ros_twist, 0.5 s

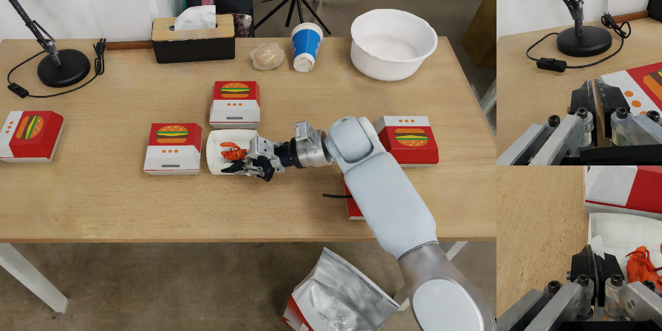R 662 9 26, 12 88 -47, 98 -3 19, 3. L 782 554 97, 91 -26 -31, -28 -96 0, 3. Camera 151 -33 761, 58 -1 -82, -3 -100 -1

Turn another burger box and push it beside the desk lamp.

right_twist: {linear: {x: 0.000, y: 0.000, z: 0.000}, angular: {x: 0.00, y: 0.00, z: 0.00}}
right_gripper: {position: 0.023}
left_twist: {linear: {x: 0.003, y: 0.001, z: -0.010}, angular: {x: 0.02, y: 0.06, z: 0.00}}
left_gripper: {position: 0.003}
